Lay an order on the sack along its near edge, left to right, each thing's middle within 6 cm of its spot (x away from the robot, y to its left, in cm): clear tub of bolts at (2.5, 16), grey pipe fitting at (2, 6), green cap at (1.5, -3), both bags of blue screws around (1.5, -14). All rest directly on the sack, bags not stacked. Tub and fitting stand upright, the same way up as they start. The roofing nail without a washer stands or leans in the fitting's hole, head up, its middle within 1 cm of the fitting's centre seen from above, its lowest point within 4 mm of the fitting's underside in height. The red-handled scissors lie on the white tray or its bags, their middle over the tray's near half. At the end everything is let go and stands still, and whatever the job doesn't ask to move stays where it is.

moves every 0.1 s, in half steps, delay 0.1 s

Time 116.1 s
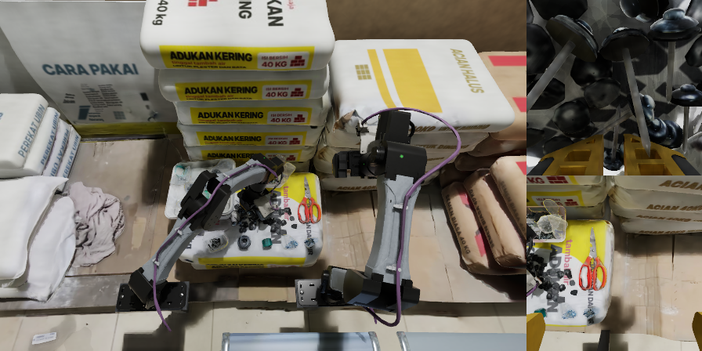C561 R572664350499587549600502500093 L496756357477597489425475439006

L504506506504498496500
L504506506504500494500
L504506506504500494500
L504506506504498494500
L506506506504498494500
L506506506504498494500
L506506506504498494500
L504506506504498496500
L504506506504498494500
L506506506504498494500
L504506506504498496500
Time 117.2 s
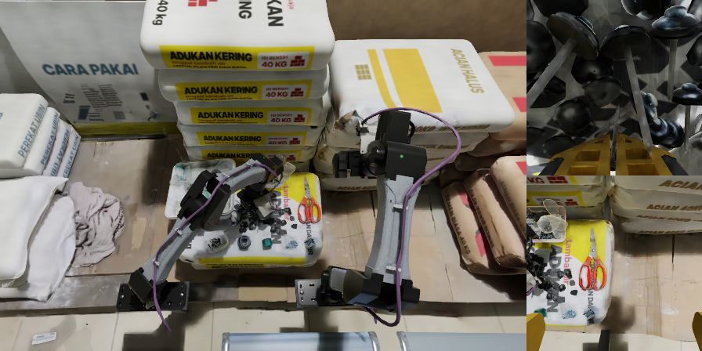C561 R572664350499587549600502500093 L496756358477597489425475439000

L506506506504498496500
L500508508502500498500
L496512510502500502500
L493510516
L493510522
L493508526
L493508524502500504500
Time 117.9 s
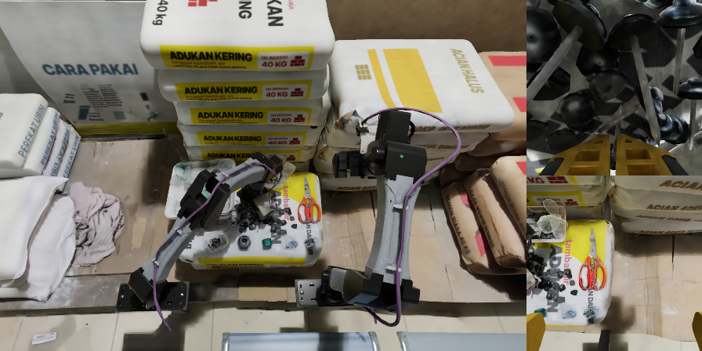C561 R572664350499587549600502500093 L495756359478597490425476439000

L493506516502502506500
L494500510502502506500
L492498504500502508500
L490498502500502508500
